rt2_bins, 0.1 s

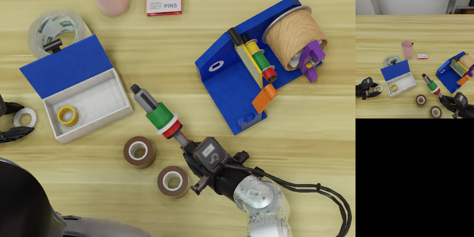R 202 -98 57, 55 68 -48, -75 66 6, 20. L 271 229 11, 37 -59 -72, 84 54 0, 45. Camera 1 -204 877, 30 15 -94, 6 -99 -14

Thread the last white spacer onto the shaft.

0 128 128 128 128 128 128 255 128 128 128 128 128 128 137
